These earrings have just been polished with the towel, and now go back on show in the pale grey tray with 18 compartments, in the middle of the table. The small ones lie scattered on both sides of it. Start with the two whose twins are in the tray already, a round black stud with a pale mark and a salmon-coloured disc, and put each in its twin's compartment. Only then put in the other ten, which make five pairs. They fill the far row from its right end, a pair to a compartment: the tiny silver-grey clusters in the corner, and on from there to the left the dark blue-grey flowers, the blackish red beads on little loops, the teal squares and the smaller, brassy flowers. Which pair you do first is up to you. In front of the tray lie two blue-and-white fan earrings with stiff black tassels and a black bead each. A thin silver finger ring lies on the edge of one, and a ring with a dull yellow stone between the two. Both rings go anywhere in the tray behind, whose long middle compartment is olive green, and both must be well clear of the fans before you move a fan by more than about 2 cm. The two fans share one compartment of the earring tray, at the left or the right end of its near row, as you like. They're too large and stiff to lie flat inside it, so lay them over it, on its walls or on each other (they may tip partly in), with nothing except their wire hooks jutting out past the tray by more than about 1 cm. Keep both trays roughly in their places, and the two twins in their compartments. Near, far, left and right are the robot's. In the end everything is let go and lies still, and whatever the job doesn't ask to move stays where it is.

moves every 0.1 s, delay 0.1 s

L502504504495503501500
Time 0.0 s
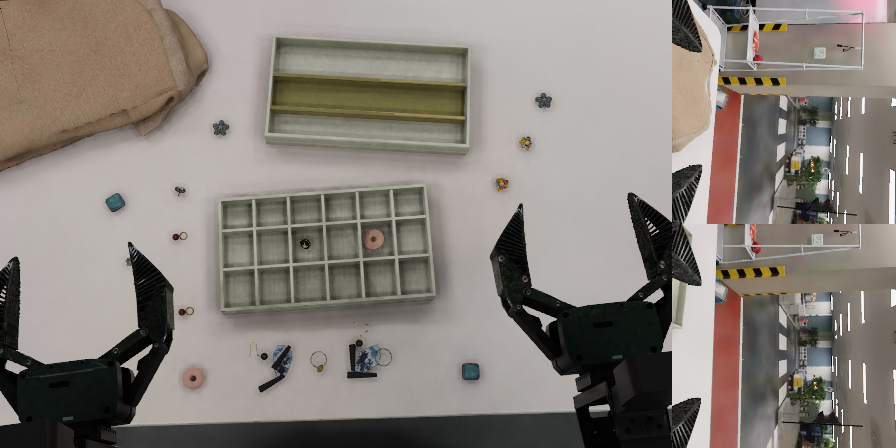C575 R550683312489505599599500511095e570641174 L442681300488506599599496512095e439638162

L505508508489505503500
L505510510486507504460e464496505
L505513510485508504460e455498511
L507515511485510505460
L507515511485509504460
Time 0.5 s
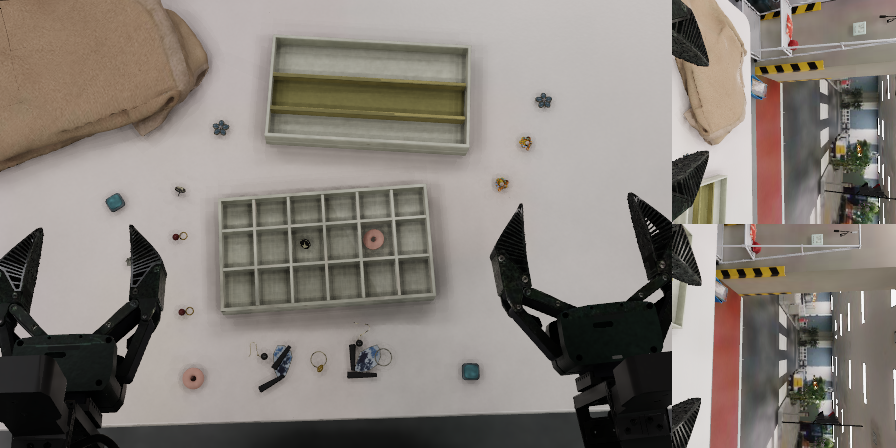C575 R550683312489505599599500511095e570641174 L444689303497529596600503502068e427637164

L505515511484508504463
L504515511485508504472e477508527
L503514512486508504484e478510532
L503516511485509505494
L504514512485509505500
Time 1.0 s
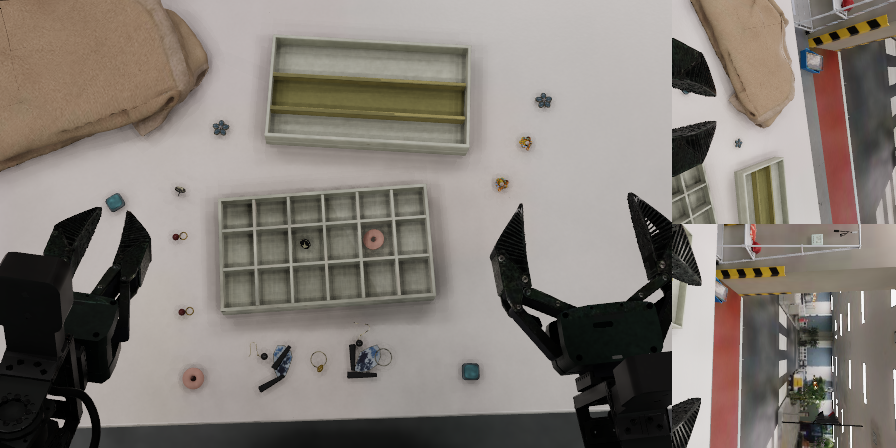C575 R550683312489505599599500511095e570641174 L447700306508557582599506485024e417640175

L502513513485508505500
L504514513485508504500
L504516513485508504500
L503516513485508504500
L503514513487508504500
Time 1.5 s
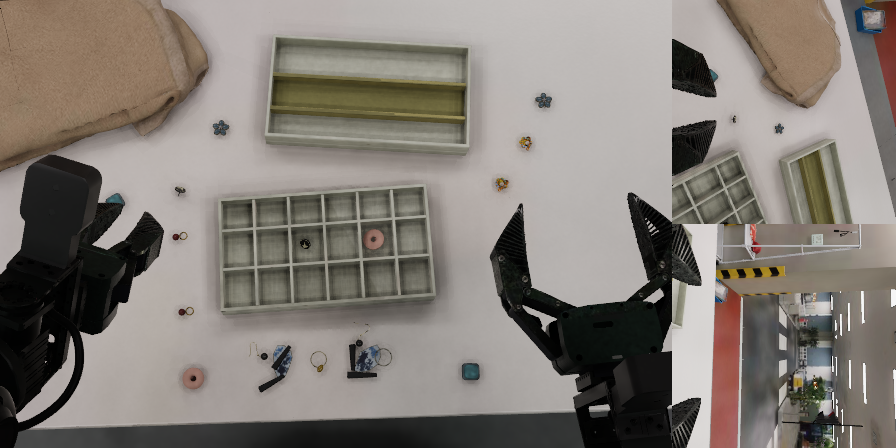C575 R550683312489505599599500511095e570641174 L448711309514580559595506469023e413646197

L502508512492505503500
L502507508492504502500
L503508505491505502500
L503506507492504502500
L502505506494504502500
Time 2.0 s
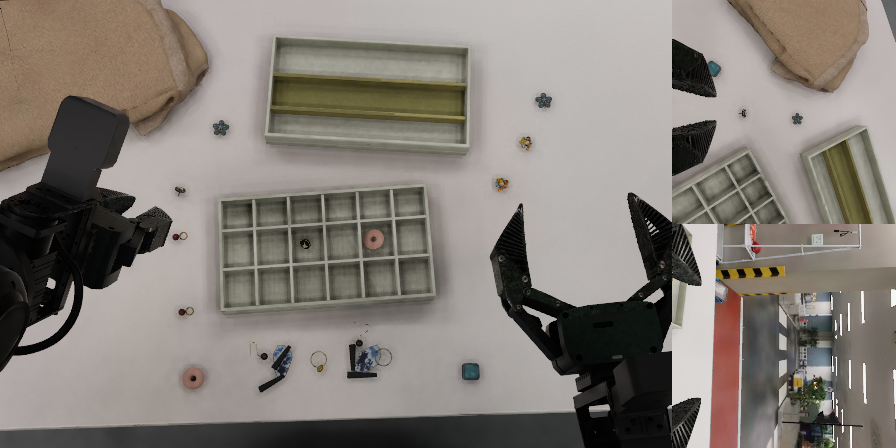C575 R550683312489505599599500511095e570641174 L449716312516589542591503460023e412646216

L502503504496502501500e495494518
L501504503496502501500
L498505505495503502500
L501505505494503502500
L501503504496502501500
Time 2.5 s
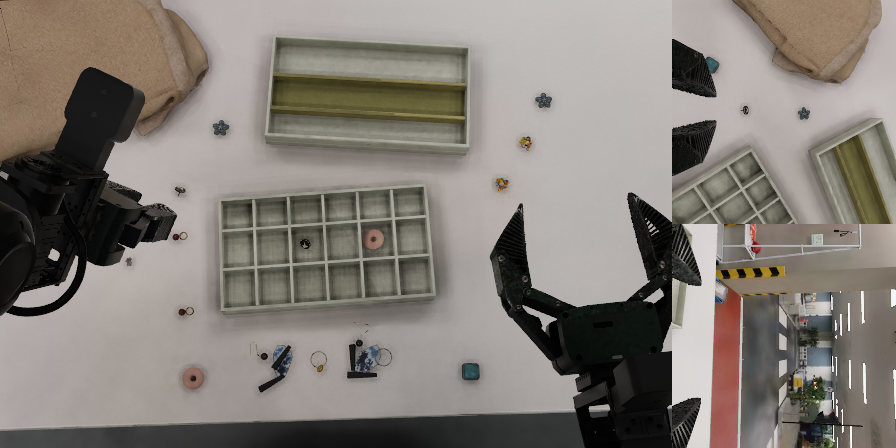C575 R550683312489505599599500511095e570641174 L450719314516593533589501455023e411644226

L502500503
hold
hold
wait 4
L503505503
L505511508
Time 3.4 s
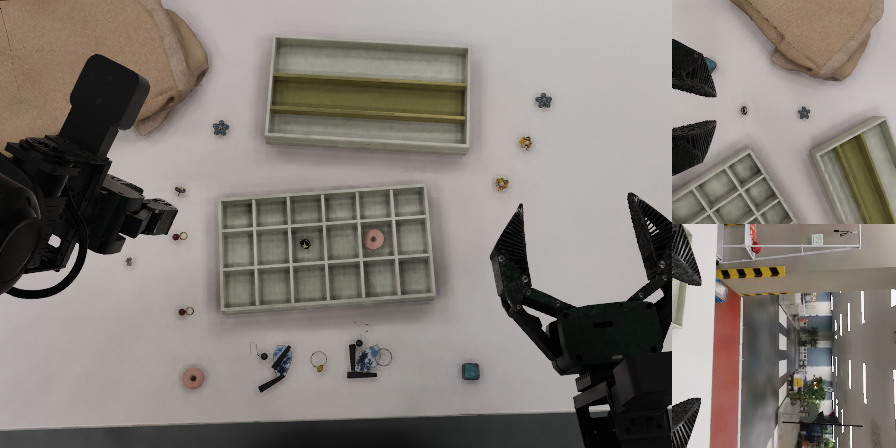C575 R550683312489505599599500511095e570641174 L450720315516594530589500454023e412643230

L508517511
L509521512
L509523511
L508524510
L506519508
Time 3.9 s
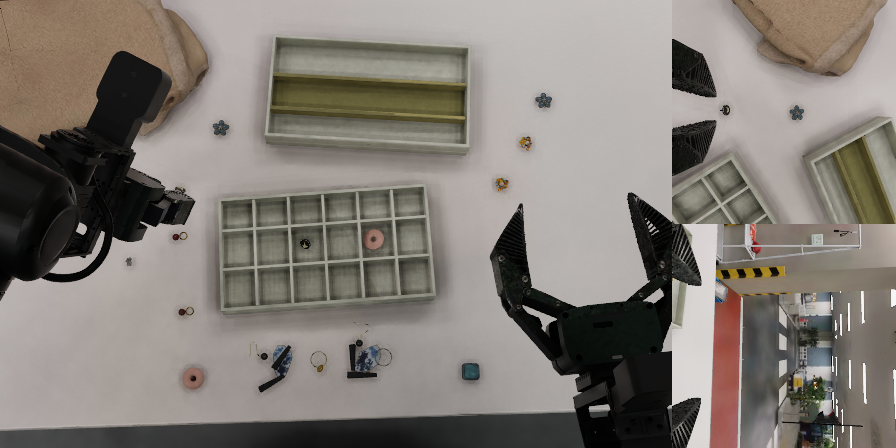C575 R550683312489505599599500511095e570641174 L453729320516594530589500454023e415643234

L505515505e503498508
L503509504e500497506
L499505502
L499502502
hold
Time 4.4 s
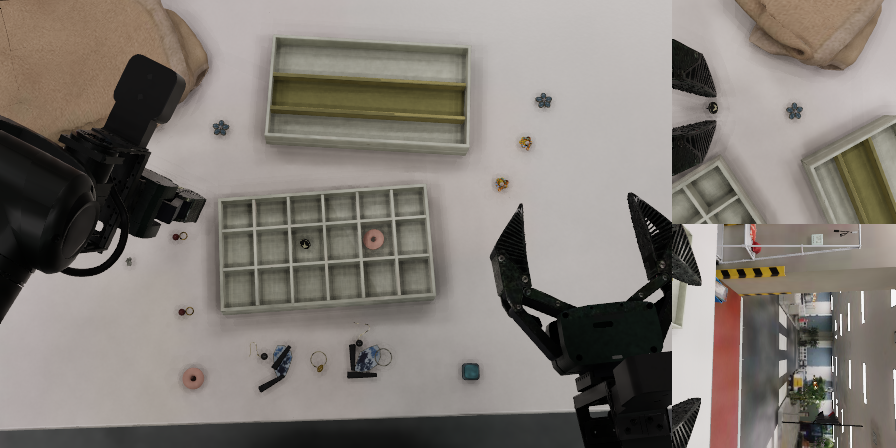C575 R550683312489505599599500511095e570641174 L455735322516594530589500454023e416642237

L500501501501500501477
L501501501501500500477
L502500500500500500484
L501501499500500500489
L501494499500500500489
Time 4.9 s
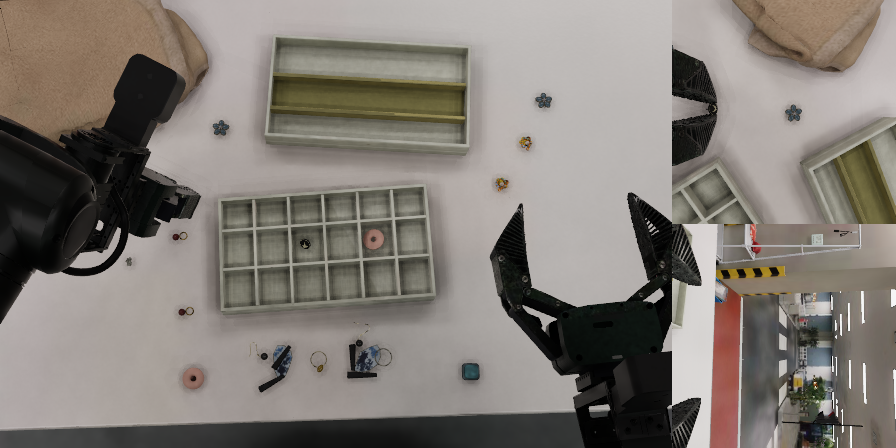C575 R550683312489505599599500511095e570641174 L454735323516594530589500454012e416642237

L501487500500500500489
L500475501
L499467502
L499477503
L500491503e495496503
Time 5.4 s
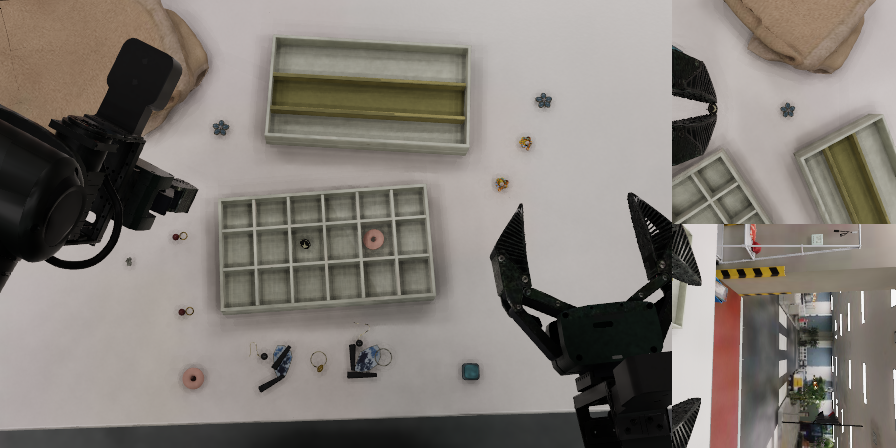C575 R550683312489505599599500511095e570641174 L455726322516594530589500454012e415642237

Le496497503
L497499502
L498499502
L498499501
hold
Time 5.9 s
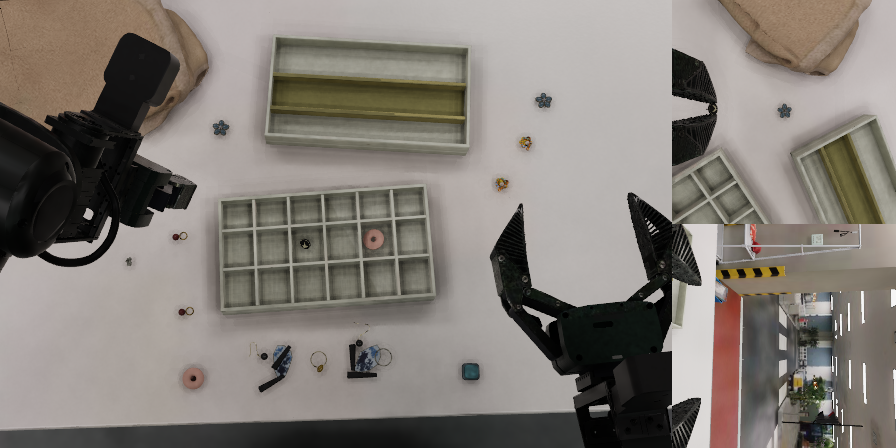C575 R550683312489505599599500511095e570641174 L455725322516594530589500454012e414641238

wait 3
L508498497
L515497493
L527496486
L530497483
L534497482500500498490
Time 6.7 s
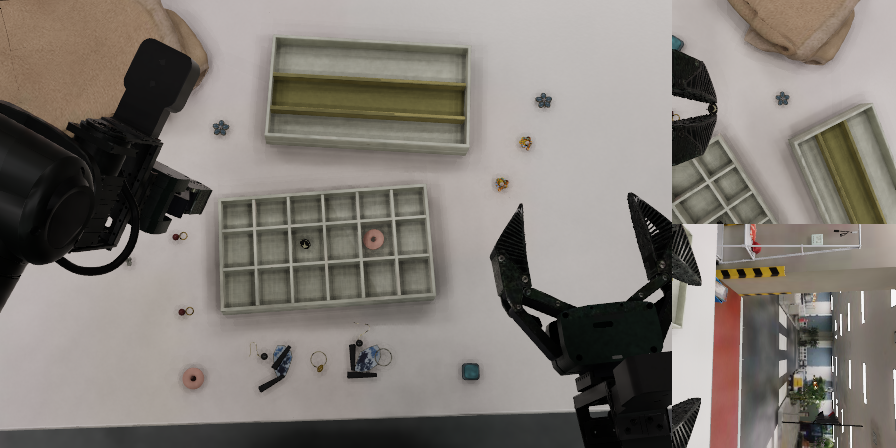C575 R550683312489505599599500511095e570641174 L460723320514594531589501454012e418643236

L533497482e512508491
L532498481e511507492
L530499483501501499490
L533501481
L533502480
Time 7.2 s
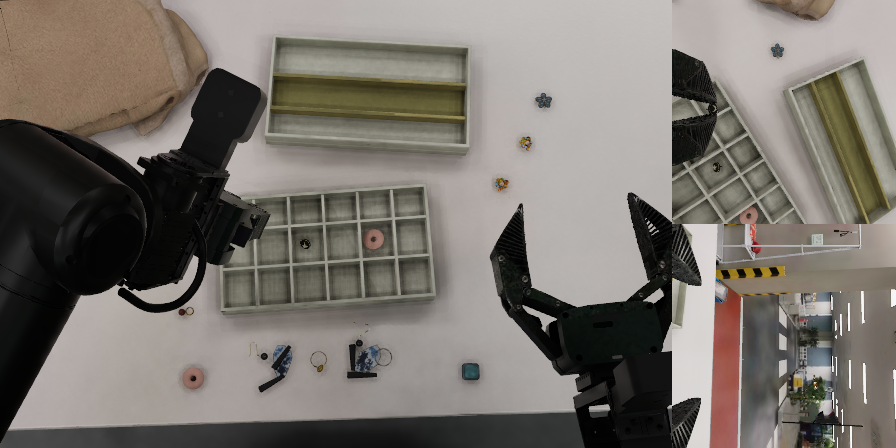C575 R550683312489505599599500511095e570641174 L476721313516593532589501454012e425647233

L532505481
L532507482e508503495
L526512484500500499490e500500499
L517515488
L509514492
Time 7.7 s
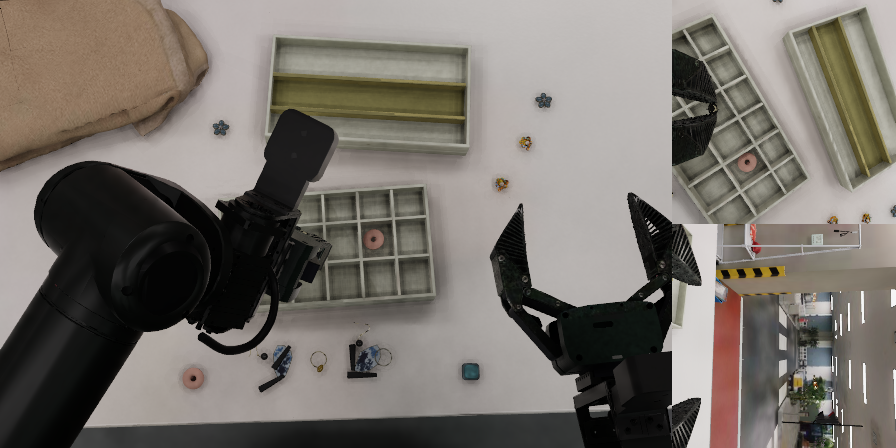C575 R550683312489505599599500511095e570641174 L490724306517593533589500454012e431650230

L507512494
L503508496500500500514e491497505
L502504497500500500509e489496507
L497500501501501501507
L500495501
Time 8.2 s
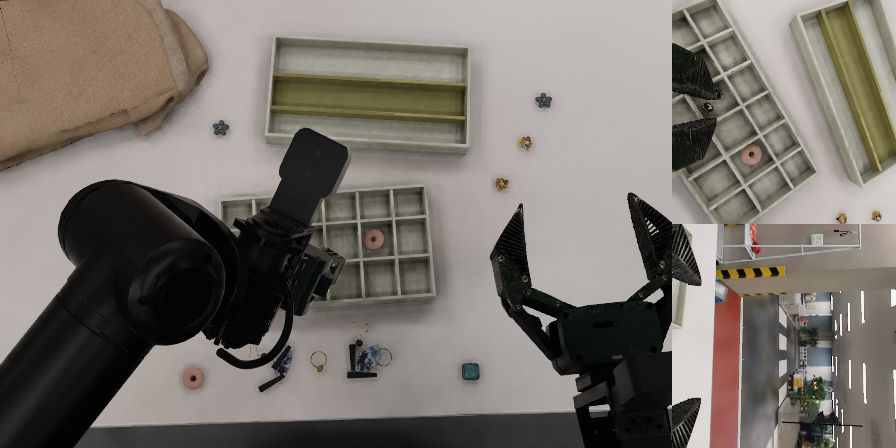C575 R550683312489505599599500511095e570641174 L492728304517593533589500454019e429649231

L501484500
L500474500
L503481500e496497506
L503494500e494497506
L497502501
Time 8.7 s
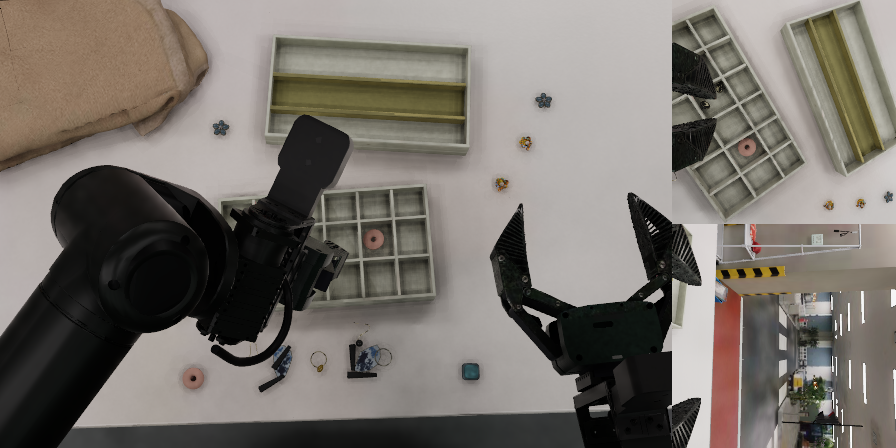C575 R550683312489505599599500511095e571641174 L493720304518593533589500454019e428649231

hold
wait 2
R501505502495497498500 L495500494498500501500
R502509504490495496500 L490499489497500502500
R504510504487493494460e541490503 L486499485496500502513
R503514503485492493460e546489507 L483500481495500502513e484496500
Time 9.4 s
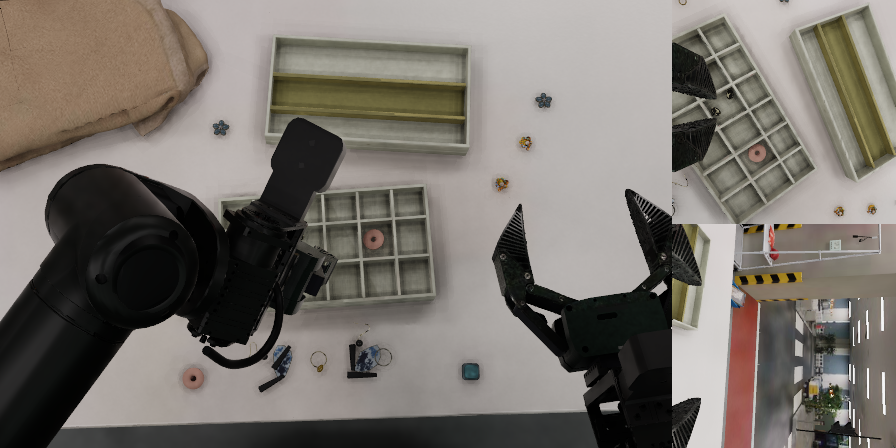C575 R550687313485516598599498515093e575640175 L490720302516594531589501454021e426648232

R500515502485490492460 L480500480495499503511e479494501
R500514503485490493460 L478501482496500504500
R502513505486491493465 L482500481495500503500
R503511507486491493475 L481501479495500503500
R502513506485491493487 L481502480495500502500e478491500
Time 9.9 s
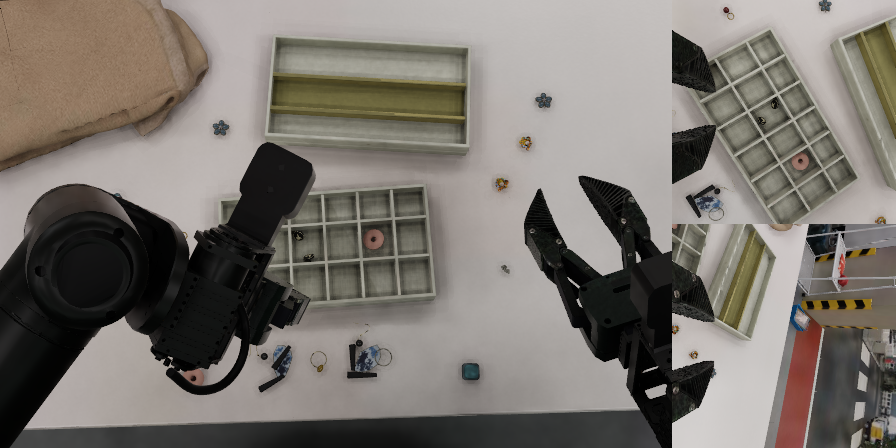C575 R551698313475546585594493532034e591637181 L481720292511597522589501454032e420647230

R503511508486491492495 L480503479495500502500e473488503
R502511508486491493500 L477503482496500504500
R500511509486491493500 L481502481495500503500
R501511509487491493500 L482503479495500503500e482490501
R501512510486491493500 L480504480495500503500e478487502
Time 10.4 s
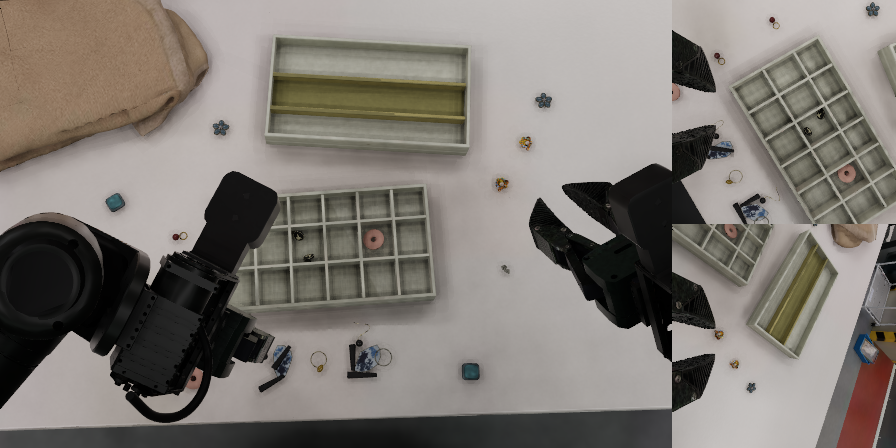C575 R551708314471571564587492548025e599638198 L472721281507599514589499455032e411643228

R502514509486492493500 L479505482496501504500
R501509511488493494500 L483505484496501503500
R501506509492495496500 L490504487497501501500
R501504509493495496500 L491505489497500501500e489492503
R501507505492495496500 L492505490497500502500e490491505
